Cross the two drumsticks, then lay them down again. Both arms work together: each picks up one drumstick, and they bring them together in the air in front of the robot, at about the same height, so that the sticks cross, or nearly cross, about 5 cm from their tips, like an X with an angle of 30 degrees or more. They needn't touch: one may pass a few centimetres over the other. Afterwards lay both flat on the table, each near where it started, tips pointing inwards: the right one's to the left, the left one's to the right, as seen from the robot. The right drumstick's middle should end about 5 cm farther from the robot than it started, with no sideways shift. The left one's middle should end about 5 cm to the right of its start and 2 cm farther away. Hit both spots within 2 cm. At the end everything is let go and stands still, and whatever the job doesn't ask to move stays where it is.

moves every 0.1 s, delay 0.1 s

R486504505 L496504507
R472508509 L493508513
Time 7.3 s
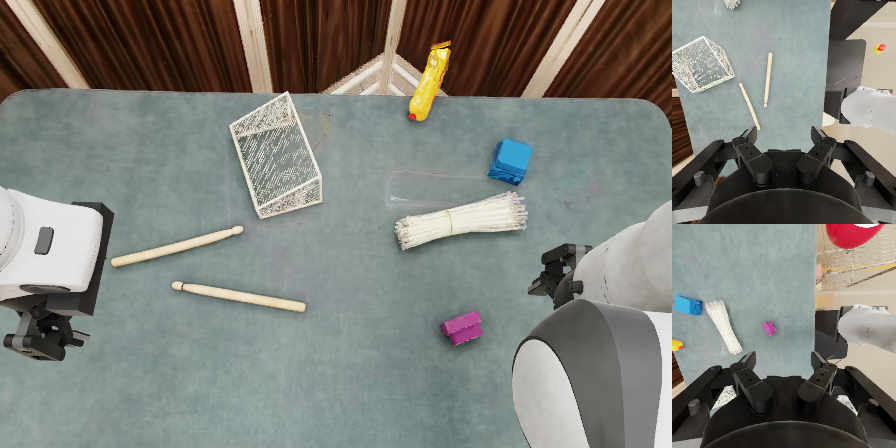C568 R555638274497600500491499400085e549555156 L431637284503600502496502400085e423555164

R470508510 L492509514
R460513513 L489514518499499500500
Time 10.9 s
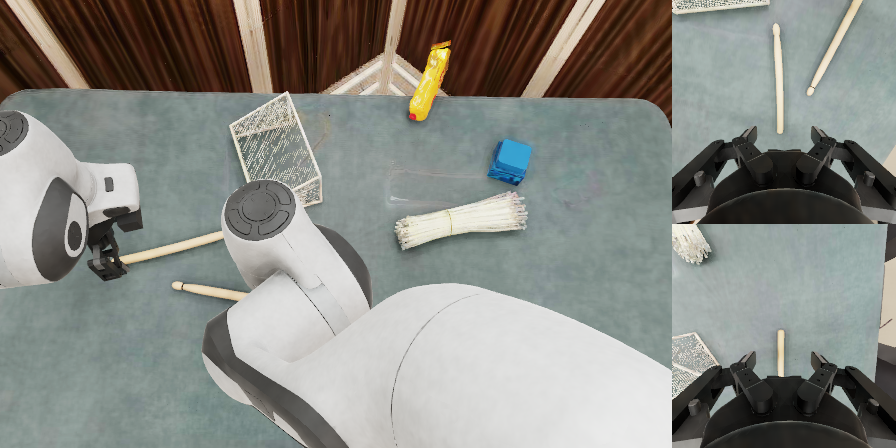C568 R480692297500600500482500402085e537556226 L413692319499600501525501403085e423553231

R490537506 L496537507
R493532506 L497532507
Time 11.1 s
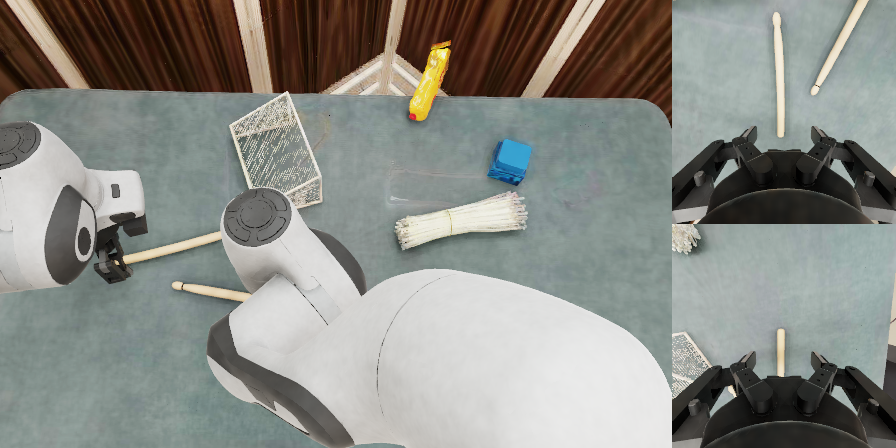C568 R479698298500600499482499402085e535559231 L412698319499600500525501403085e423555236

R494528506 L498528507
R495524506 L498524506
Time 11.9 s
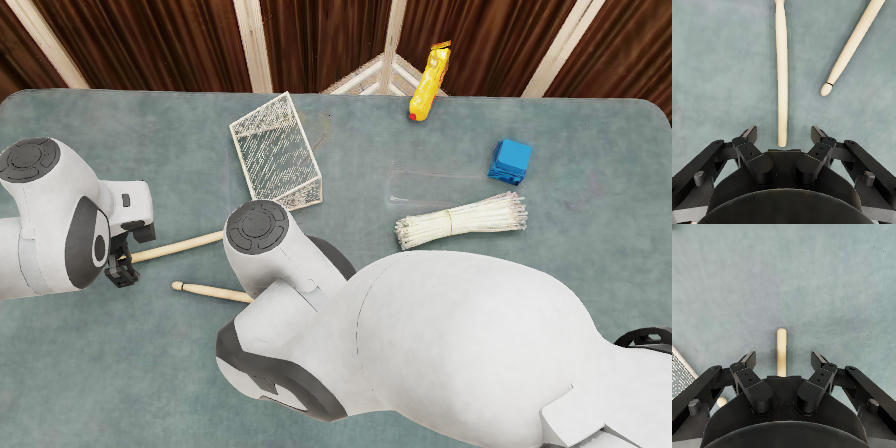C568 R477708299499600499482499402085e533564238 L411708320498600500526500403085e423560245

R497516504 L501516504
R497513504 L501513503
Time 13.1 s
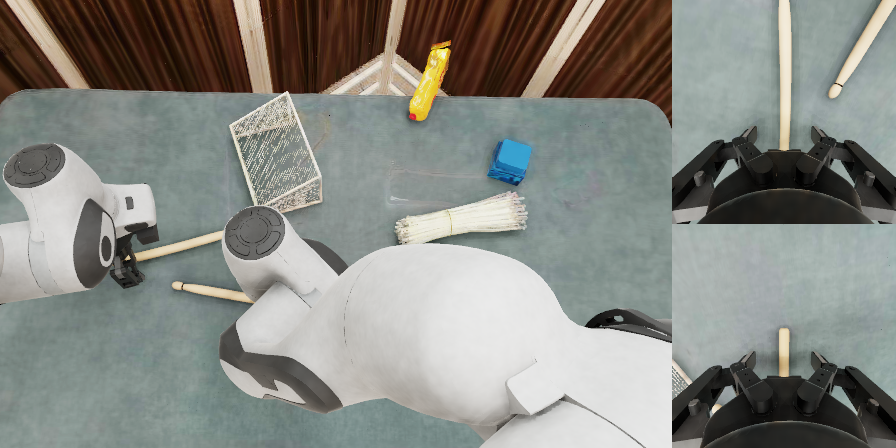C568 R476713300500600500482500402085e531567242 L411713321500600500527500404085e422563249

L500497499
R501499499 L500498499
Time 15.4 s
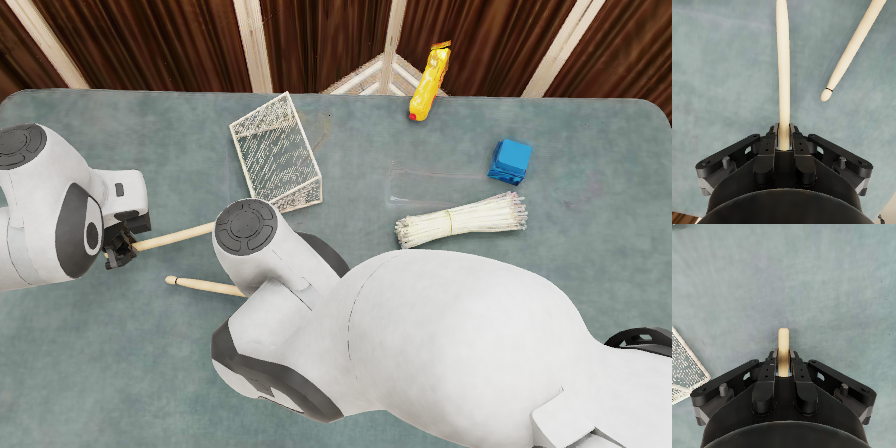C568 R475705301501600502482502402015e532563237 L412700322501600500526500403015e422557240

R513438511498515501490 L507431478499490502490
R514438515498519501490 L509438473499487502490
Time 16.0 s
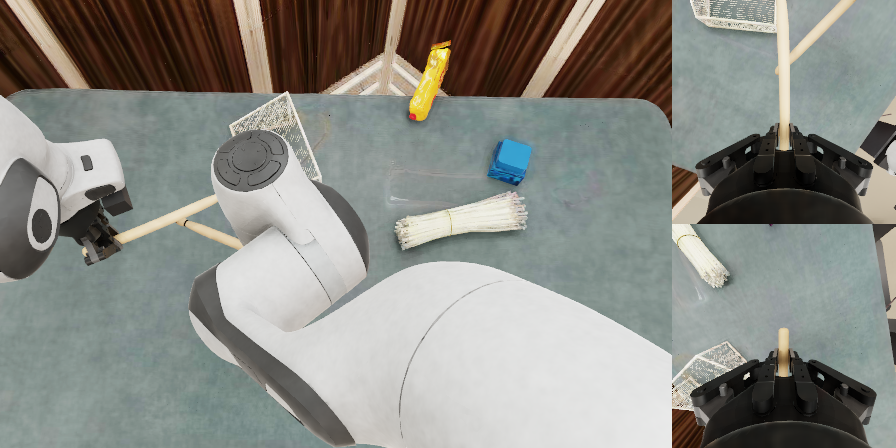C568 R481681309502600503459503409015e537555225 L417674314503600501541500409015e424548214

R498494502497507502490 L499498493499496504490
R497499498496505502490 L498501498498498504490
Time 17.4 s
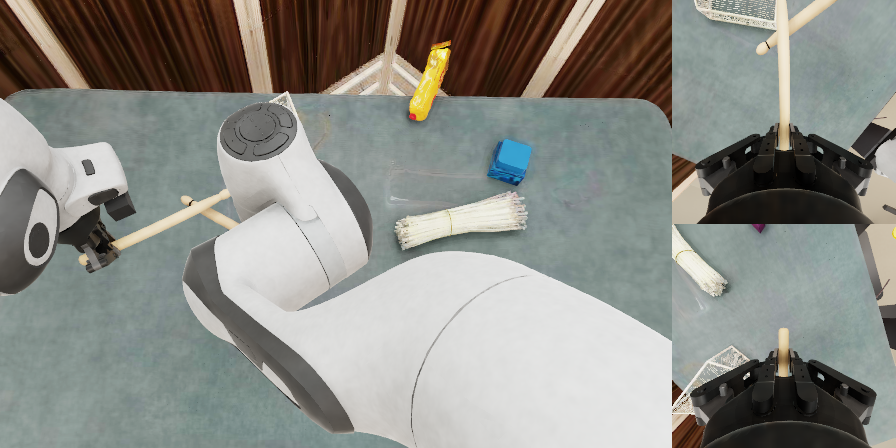C568 R481677310500600500450500413015e537555224 L417672311500600501546501411015e424547210

hold
hold
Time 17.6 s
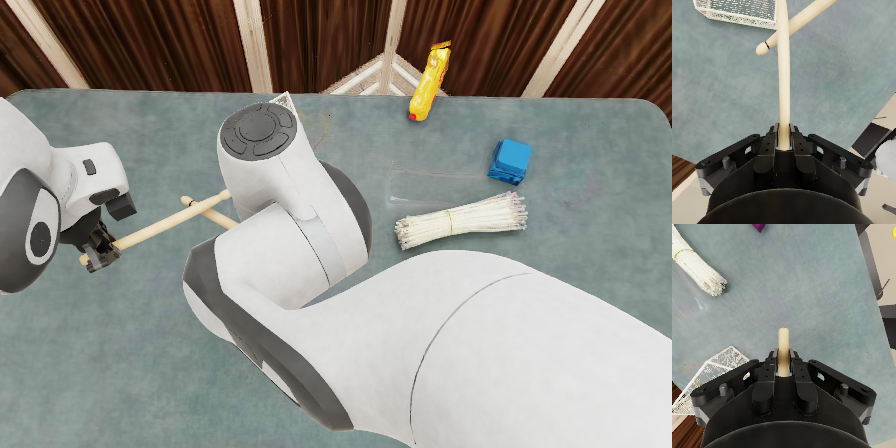C568 R481678310500600499450500413015e537555224 L417672311500600500545500411015e424548210

hold
hold
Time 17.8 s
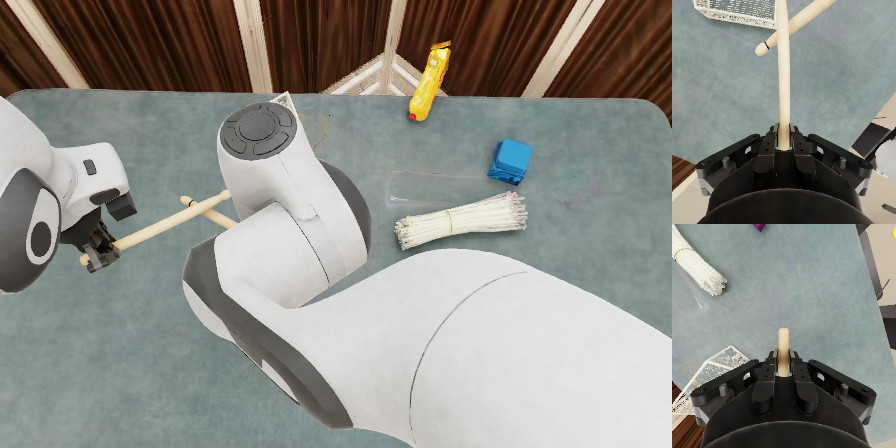C568 R481678310500600499451499413015e537555225 L417672311500600500545500411015e424548210

hold
R498507501500493500490 L503505511500508500490
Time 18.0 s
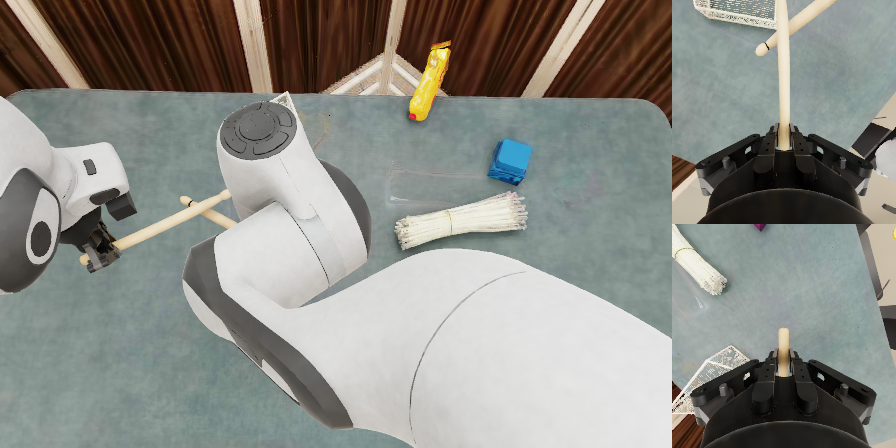C568 R481678310500600499451499413015e537555225 L417672311500600500545500411015e424548210

R496515503500486500490 L506511522500515500490
R494525506501481500490 L509519532500522500490
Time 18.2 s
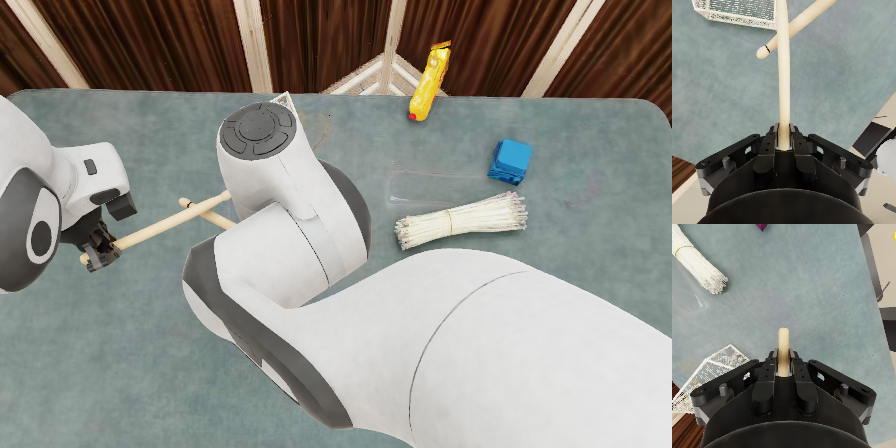C568 R481678310500600499454499411015e537555225 L418672312500600500543500410015e424548211

R492533509501479500490 L511527539500525500490
R493538510502480499490 L510537541500524499490
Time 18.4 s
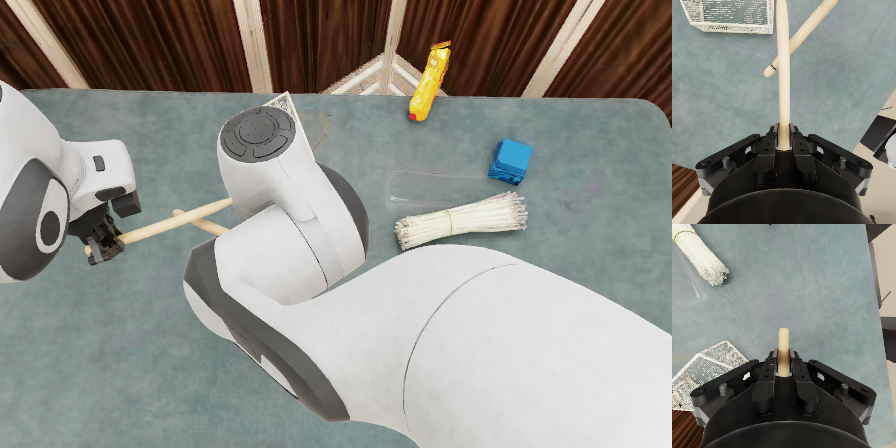C568 R480681310499600498463498407015e536556227 L419674315499600500532500405015e424548215

R494541511502481499490 L510543539500523499490
R495536511502484499490 L509540534500519499490
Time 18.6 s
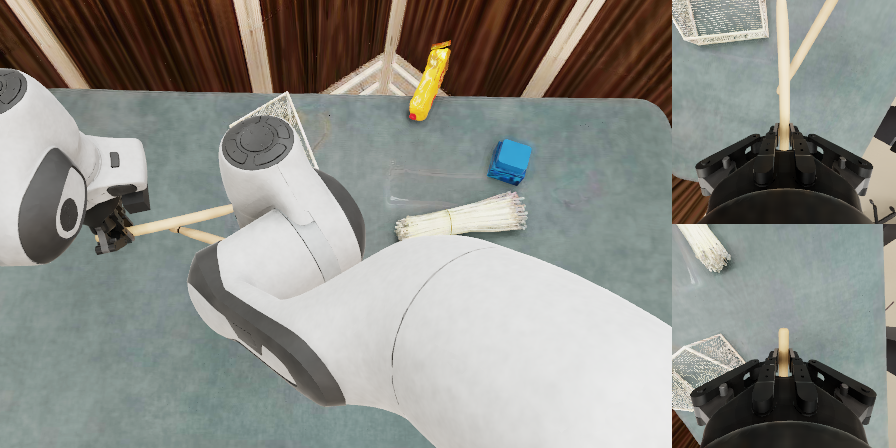C568 R479687310499600498472498404015e536559231 L420678320499600500520500402015e425550223

R496534510503486499490 L509542528500515498490
R497533510503488499490 L509543524501512498490
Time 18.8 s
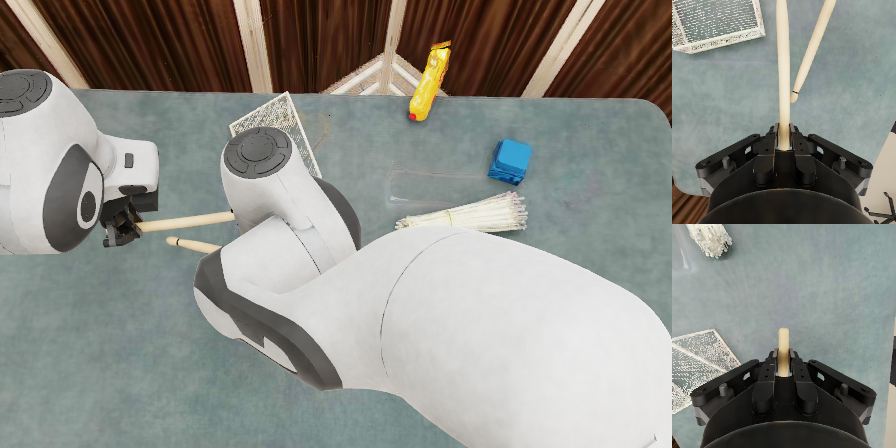C568 R478691311499600497478497402015e535561234 L420683324498600499512499401015e425552229

R497533509503489499490 L509545521501511497490
R498531508503492499490 L508544515502508497490
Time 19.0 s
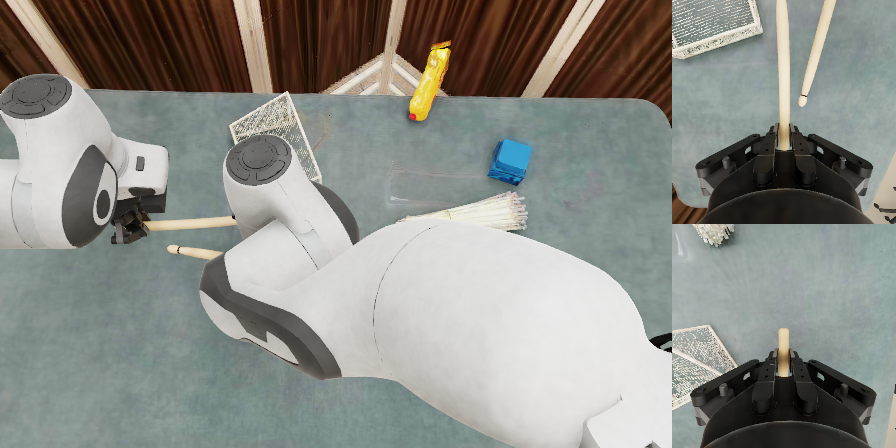C568 R478696311499600497484497401015e534563238 L421690327498600498505498400015e426555235

R498527507503495499490 L507540511502505497490
R499522507503496499490 L506534508502502497490
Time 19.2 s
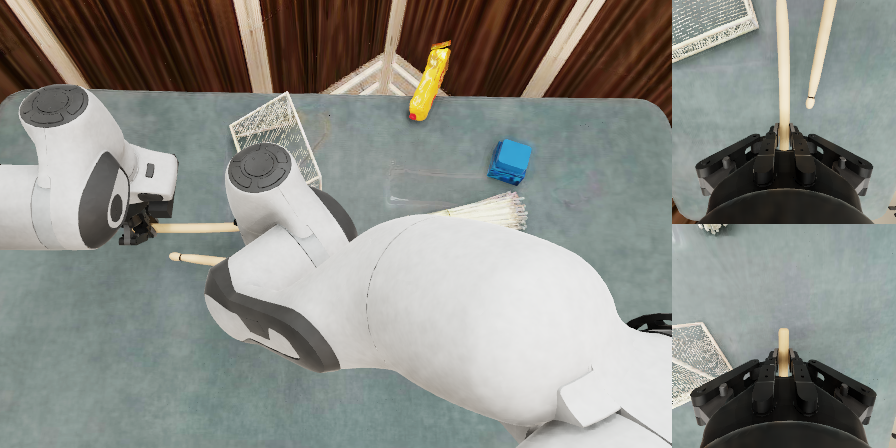C568 R478701312499600497488497401015e534565240 L422696329498600498500498400015e426558241

R499517506503497499490 L505527507502501497490
R499510506503498499490 L505516507502500497490
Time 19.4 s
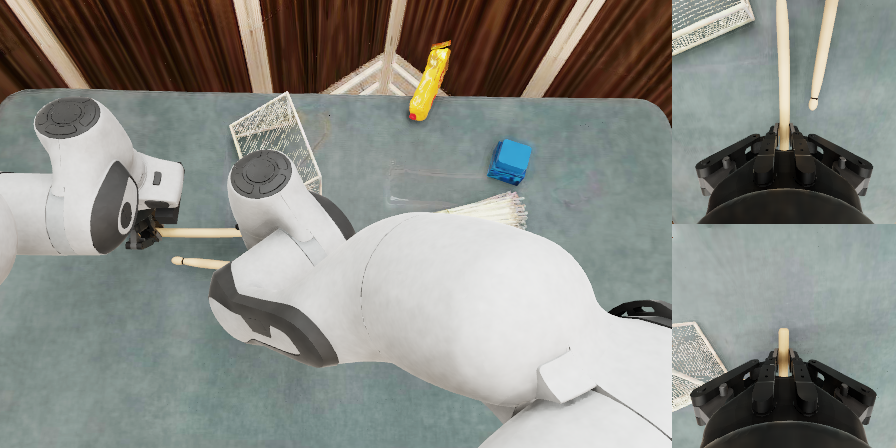C568 R478706312499600497489497401015e533568243 L422704329497600498498498400015e426561246

R499507506504498499490 L505512506502500497490
R499506506504498499490 L505510506502500497490
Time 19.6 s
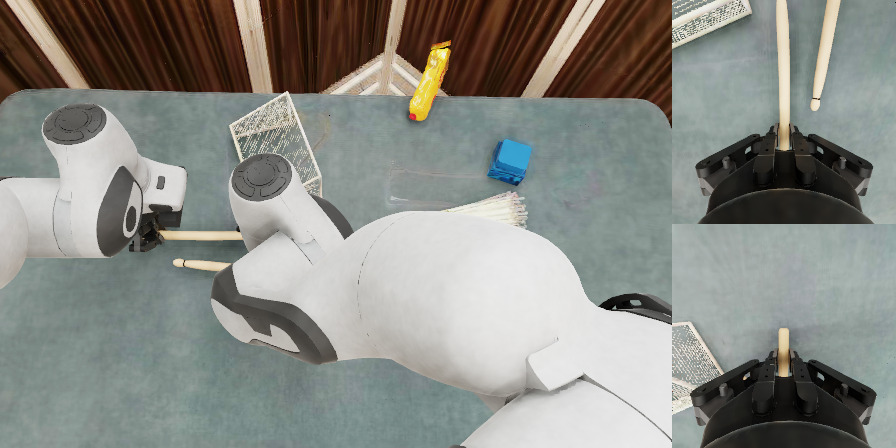C568 R478708312500600497490497401015e532569244 L422707330497600498498498400015e426563248

R499506506504499499490 L505509505502499497490
R499507505503499499490 L505510505502499497490
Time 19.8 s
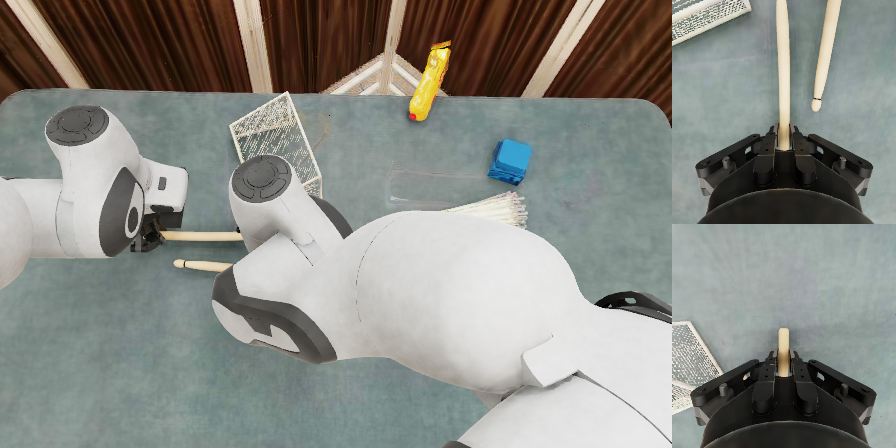C568 R478709312500600497490497401015e532569245 L422708330497600498498498400015e426563249

R499507505503499499490 L505509504502499497490
R499507505503499500490 L505510505502499497490
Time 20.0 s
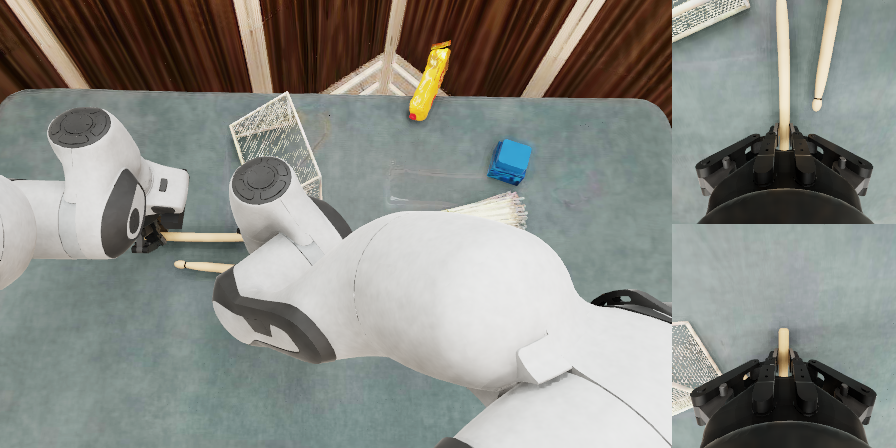C568 R478710312500600497491497400015e532570245 L422709330497600498498498400015e426564250

R499507505503499500490 L505510505503499496490
R499506505504499500490 L505509505503499496490
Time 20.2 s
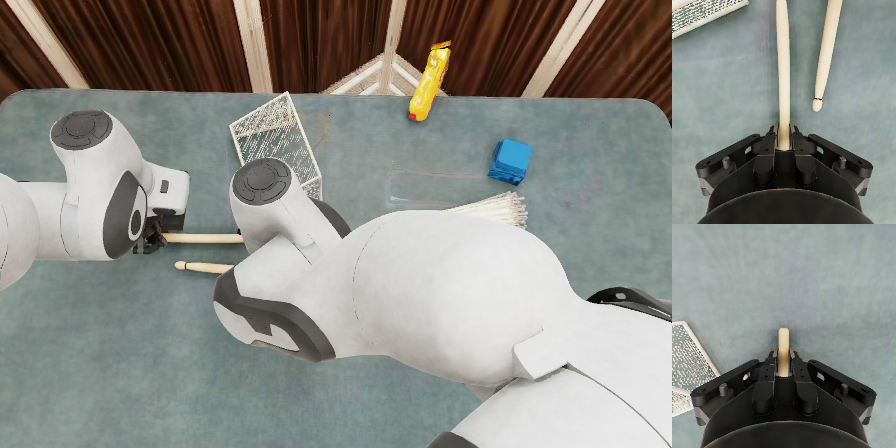C568 R478711312500600497491497400015e531570246 L422710330497600497498497400015e426564251

R499504505504499499490 L505506504502499496490
R499502505503499499490 L505503504502499496490
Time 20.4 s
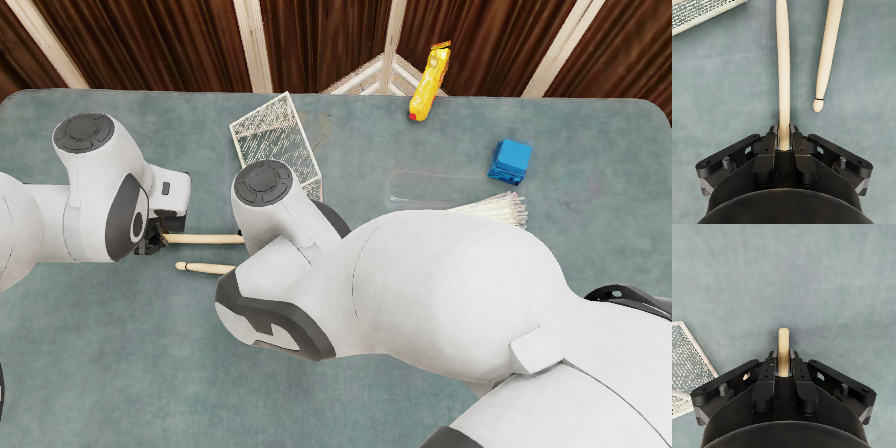C568 R478712312500600497491497400015e531571246 L422712330497600498498498400015e426565252

R499500504503500499490 L505501504502499496490
R499499505503500499490 L504501504502499496490
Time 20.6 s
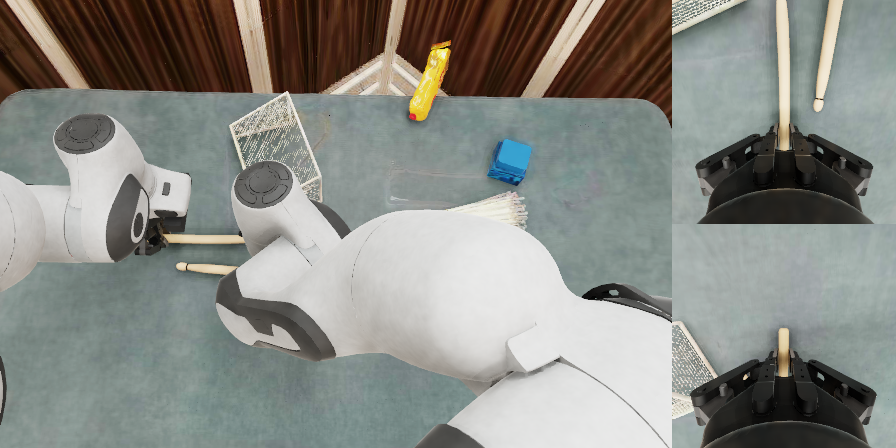C568 R478712312500600497491497400015e531571246 L422712330497600498497498400015e426565252

R499499504503500499490 L504501504502499496490
R499499503 L503501503502499497490
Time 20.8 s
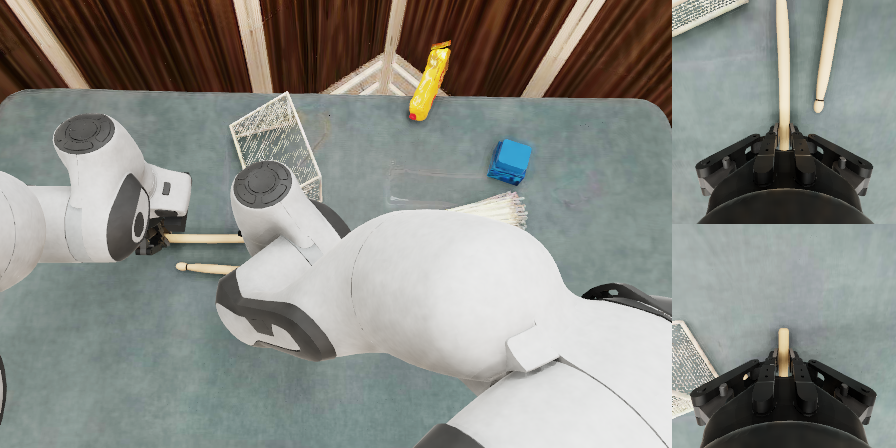C568 R478712313500600498492498400015e531571246 L423712330498600498498498400015e426565252

R499500502 L501501502
hold
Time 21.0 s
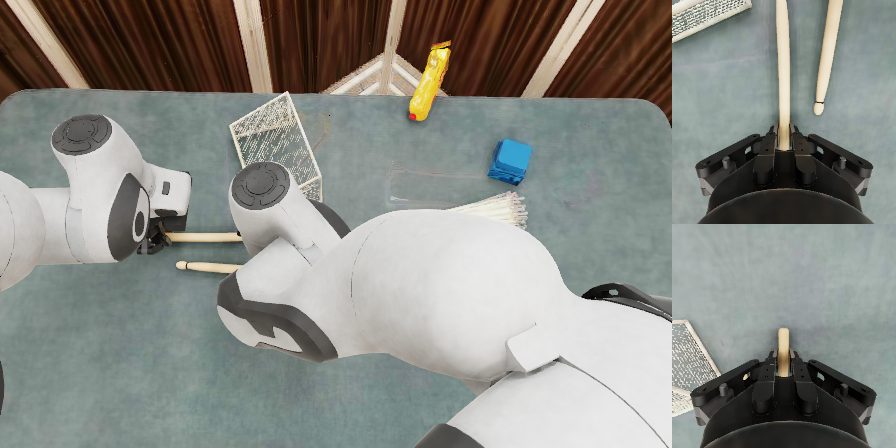C568 R478712313501600499492499400015e531571246 L423712331500600499498499400015e426566252

hold
hold
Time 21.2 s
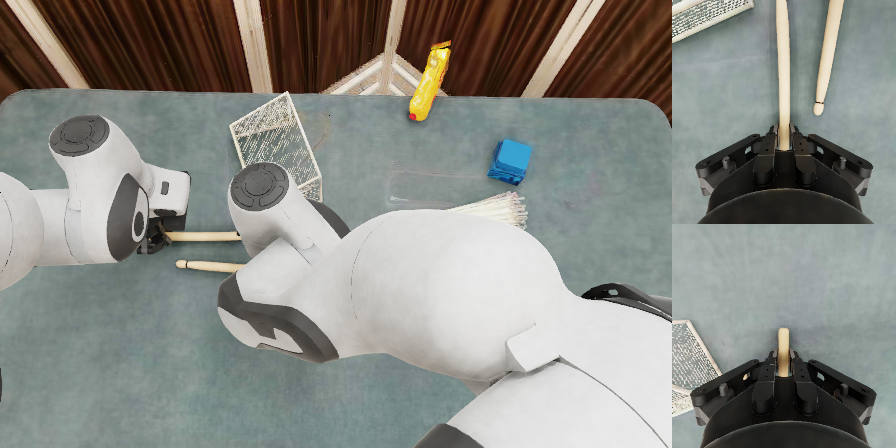C568 R477712314501600500492500400015e531571246 L423712331500600500498500400015e426566253

hold
hold
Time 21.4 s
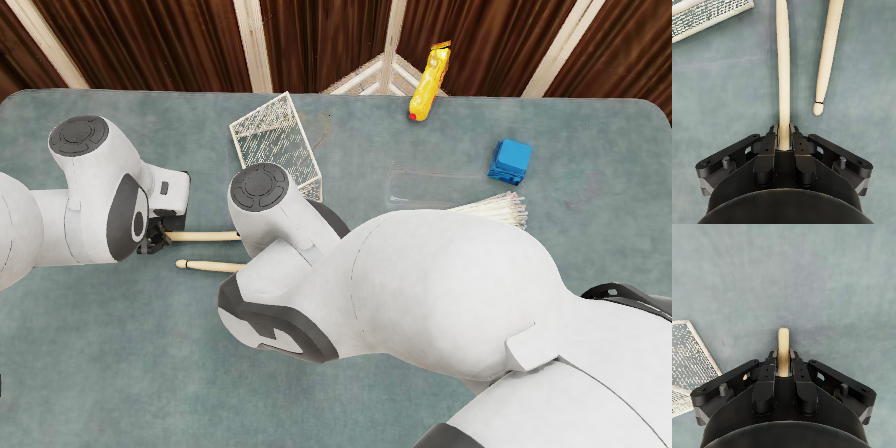C568 R477712314501600500491500400015e531571246 L423712331500600500498500400015e425566253

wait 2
R500499499500500500540 L500499499500500500521
R500499499500500500540 L500499499500500500521
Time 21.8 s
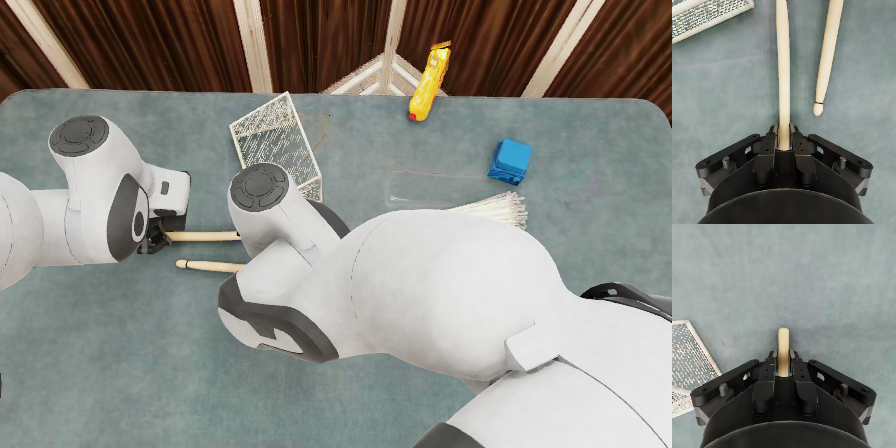C568 R477712314501600500491500400015e531571246 L423712331500600500498500400015e425566253

R500496499500500500540 L500496499500500500521
R500494499500500500540 L500494499500500500513
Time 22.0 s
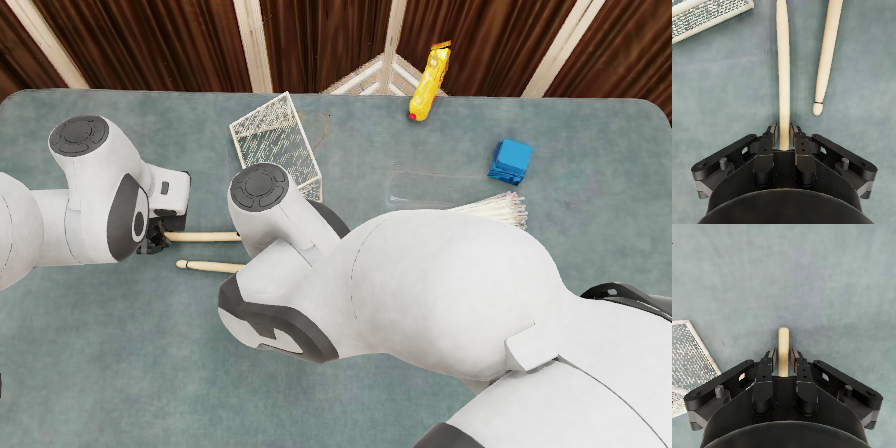C568 R477712314501600500491500400026e531571246 L423712331500600500498500400023e425566253

R500479499500500500531 L500479499
R500464499500500500519 L500464499
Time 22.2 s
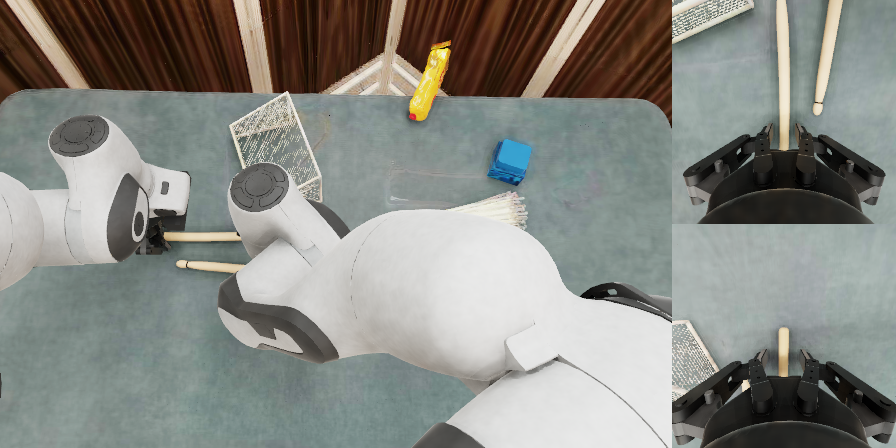C568 R477712314501600500491500400057e531571246 L423712331500600500498500400036e425566252

R500441498500500500507 L500441498
R502422496 L500423496
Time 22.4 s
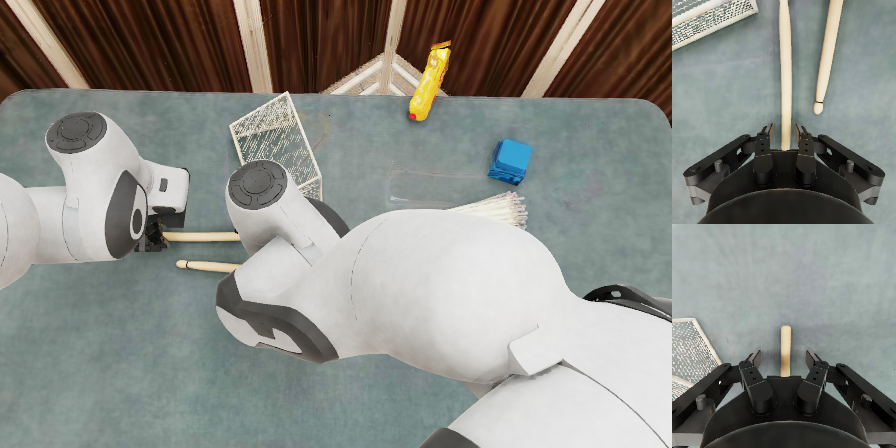C568 R476709315500600501491501400069e531570245 L423709332501600501498501400036e425564250

R504410493 L500411494
R506430491 L499431492
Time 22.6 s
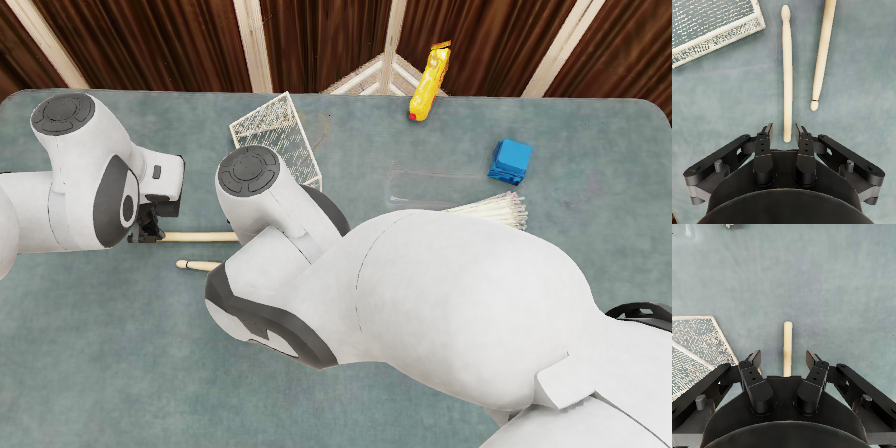C568 R476699316501600502490502401070e533566241 L423699333501600501498501400036e425560245

R507431489497498501500 L498432491
R507442487496498501500 L497443490
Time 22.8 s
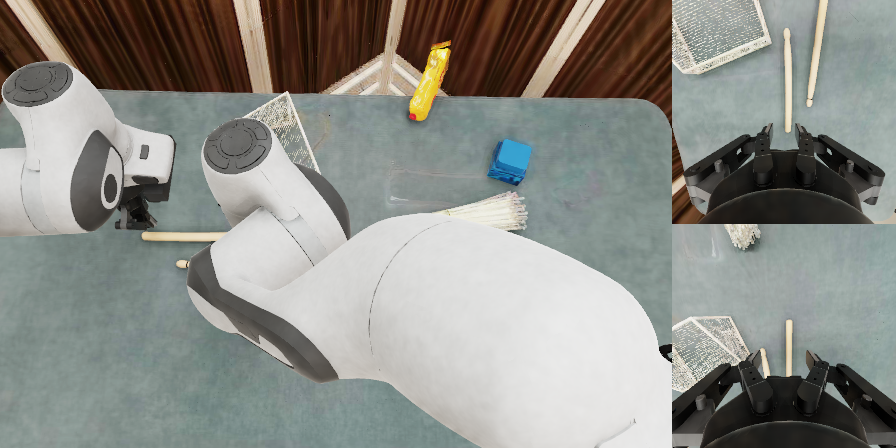C568 R476687317502600504490504401070e534561235 L424687334501600502498502400036e425556237

R506446487495498502500 L497447490497500502500
R505456488496498502500 L496458491498500502500
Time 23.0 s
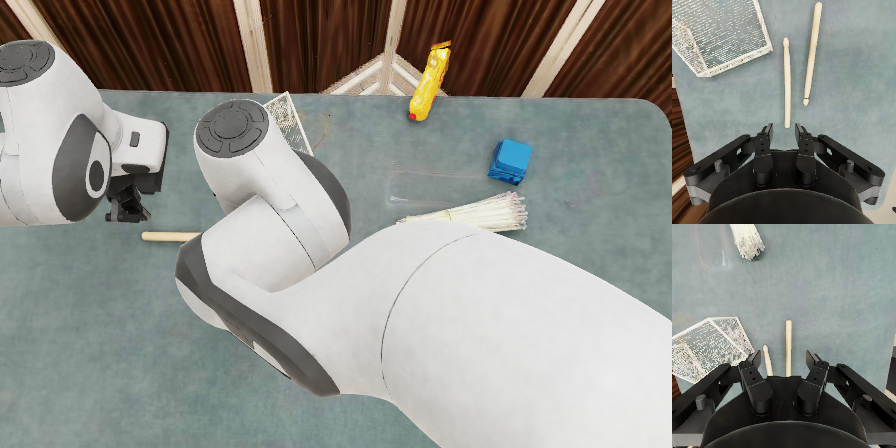C568 R476680316502600504489504401070e535558230 L424679333502600502498502400036e425553232

R503465489496498502500 L496467493
R503478488496498502500 L495480493498500502500
